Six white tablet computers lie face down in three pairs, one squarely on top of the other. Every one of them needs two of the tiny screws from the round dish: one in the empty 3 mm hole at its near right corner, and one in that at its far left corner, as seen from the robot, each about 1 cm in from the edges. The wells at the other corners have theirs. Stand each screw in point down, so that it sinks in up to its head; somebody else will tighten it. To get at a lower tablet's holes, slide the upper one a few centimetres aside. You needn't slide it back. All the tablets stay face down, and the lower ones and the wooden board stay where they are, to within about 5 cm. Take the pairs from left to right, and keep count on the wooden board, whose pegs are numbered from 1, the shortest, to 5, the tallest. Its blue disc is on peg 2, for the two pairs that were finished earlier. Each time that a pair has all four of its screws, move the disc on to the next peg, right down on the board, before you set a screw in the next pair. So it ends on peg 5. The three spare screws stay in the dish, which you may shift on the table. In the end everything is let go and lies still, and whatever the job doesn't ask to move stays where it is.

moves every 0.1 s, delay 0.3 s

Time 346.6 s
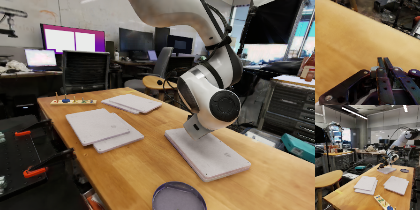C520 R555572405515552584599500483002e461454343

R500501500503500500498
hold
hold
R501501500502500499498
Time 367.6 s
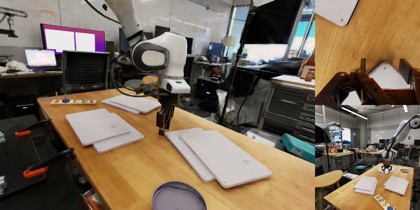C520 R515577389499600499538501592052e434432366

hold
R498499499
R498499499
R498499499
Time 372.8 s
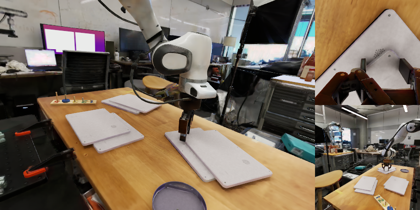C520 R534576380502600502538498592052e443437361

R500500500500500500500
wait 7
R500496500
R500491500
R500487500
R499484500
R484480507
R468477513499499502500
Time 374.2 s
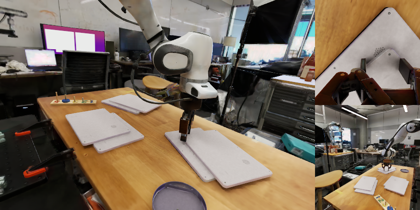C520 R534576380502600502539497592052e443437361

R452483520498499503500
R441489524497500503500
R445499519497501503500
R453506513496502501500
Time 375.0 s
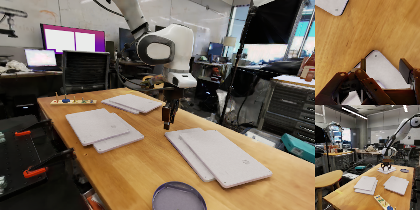C520 R516572390499600502537499593052e434429364

R499495495498502498500
R499495496
R498496497
R498498499
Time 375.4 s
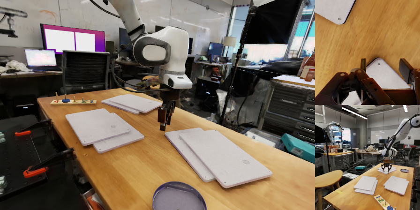C520 R516573390499600501537499593052e433429364

hold
hold
hold
hold
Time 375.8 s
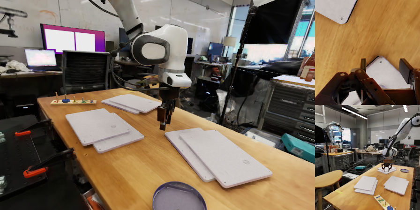C520 R515572389500600500538500592052e432428363

hold
hold
hold
hold
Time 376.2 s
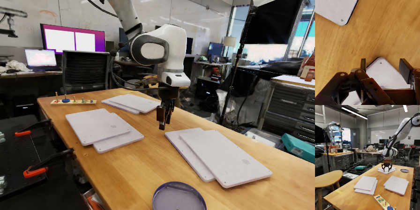C520 R515572389500600500539500592052e432428363

hold
R502496491500504500460
R502491482500508500460
R502489461500517501460
R501487445501525501468
R499489430502532501478
R498491422503537501487
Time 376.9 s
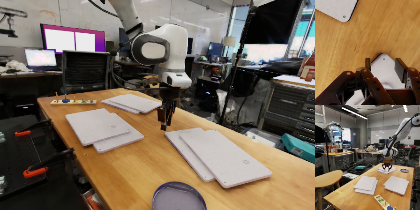C520 R516571386501600499543501590034e432427363

R498495419503540501500
R498497418503542500500
R499500419503542500500
R500502421504542499500
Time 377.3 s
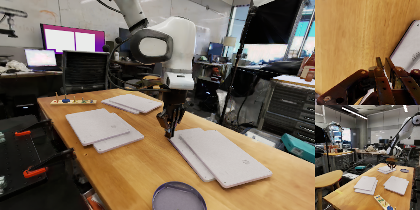C520 R518569360500600497572502569007e432425357

R502504422504542499500
R504506422503541499500
R505510428502538499500
R506513435502534499500
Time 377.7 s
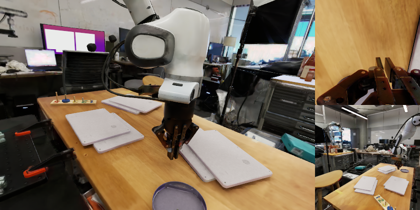C520 R518569334499600498594501533007e435424351

R506516451502527500500
R509518463502522500500
R511515481502514500500
R511511493502508500500
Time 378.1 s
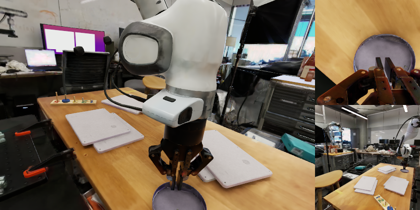C520 R517571312500600499600500498007e439425346

R510508502502504500500
R510506505502502500500
R509505505503502500500
R508504505503502500500
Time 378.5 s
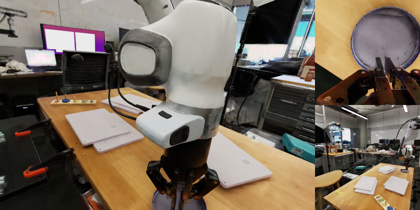C520 R518573305500600498599500488007e442428345

R506504504
R504503502
R502502500
hold
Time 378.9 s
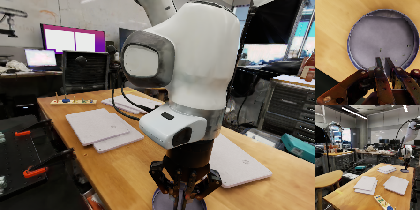C520 R519574307500600499599500486007e443429346

hold
hold
hold
hold
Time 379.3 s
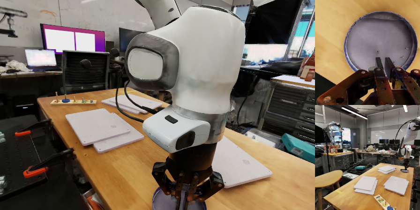C520 R520574307499600500599501485007e444429345

hold
R499499506
R499499512
R499499516
R499500518
R499501514
R499502509
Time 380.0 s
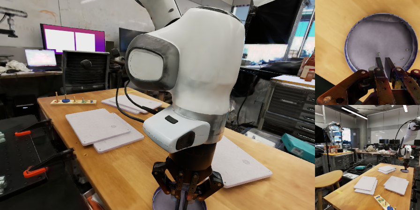C520 R520575308499600501599501486007e444430346

R499504504
R499505501
R499506500
R499508499
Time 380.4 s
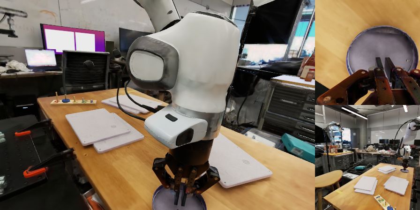C520 R520576312499600502599501487007e444430347

R500508498
R500507497498501498500
R502506496498501498500
R502506495498501498500
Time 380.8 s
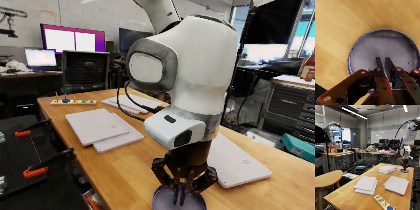C520 R519577313498600502599502486007e445430347

R502505495
R502504495497500498500
R503504495497500498500
R503504496
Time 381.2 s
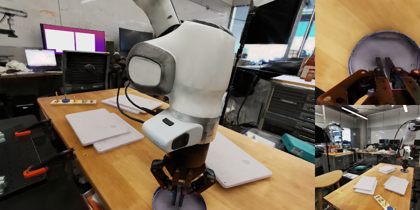C520 R519578313499600503599502485007e445431347

R502504496
R502503496
R503503495
R503503495
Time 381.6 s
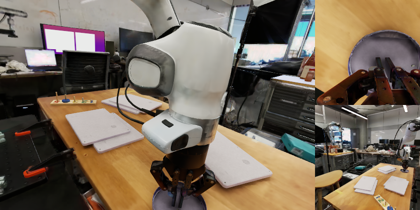C520 R519579313499600502599501485007e445431347

R503503495
R502502496
R501502498
hold
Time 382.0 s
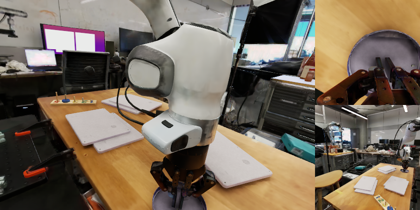C520 R520579313500600501599500485007e446432347

hold
hold
hold
hold
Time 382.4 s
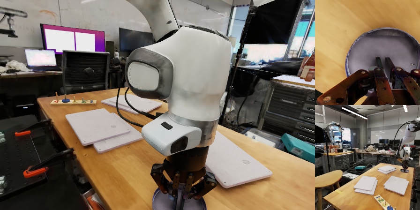C520 R520580312500600500599500485007e446432348

R499500500500500500492
R499500500500500500492
R499500500500500500494
hold
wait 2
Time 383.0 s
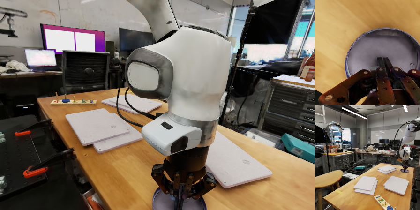C520 R520580312500600500599500485002e446432348

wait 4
R499497500
R499495500
R499493500
R499490500
R499490500
R499490500
R499485501
R498481502
R506475522507499500498
R512472542513500500498
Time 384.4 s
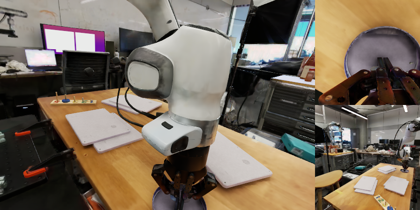C520 R520579311501600500599499485002e445431347

R521471564520500499498
R530472578524500498498
R536476585527500497498
R538480585528500497498
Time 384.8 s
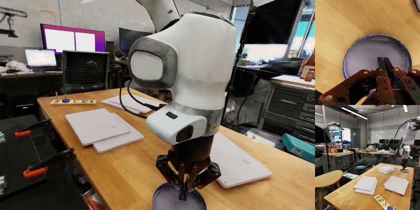C520 R524573319503600507599498485002e443429346

R539485584528500497498
R540488583528500498498
R541493582528500498498
R543498582528500498498
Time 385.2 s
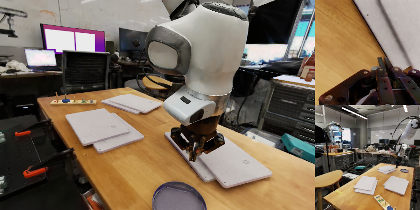C520 R534566345507594533599498484002e443428344

R542504578526500498498
R541508575525499498498
R537512567522499498498
R534514560520499498498
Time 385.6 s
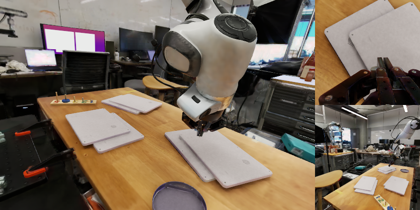C520 R543562367511583555599498483002e447431343

R529518549517499499498
R525520541515500499498
R519522528511500500498
R514522519508500501498
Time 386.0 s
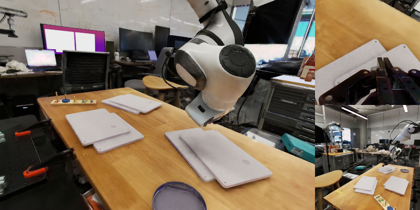C520 R553564389514568572599498483002e454441343

R510516511506499501498
R507510508505499501498
R505505506504499501498
R503502505503499501498
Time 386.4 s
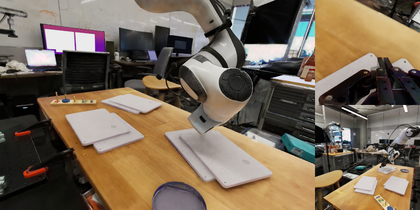C520 R557570395514563577598498483002e459449344

R502502505503499501498
R501503505503499502498
R501504503502500502498
R501504502
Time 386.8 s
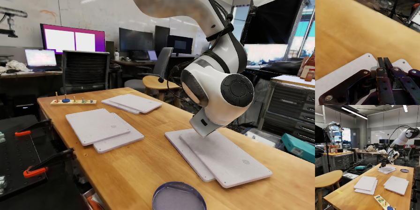C520 R558570396514561578599498483002e460451344

R500502501
hold
hold
hold
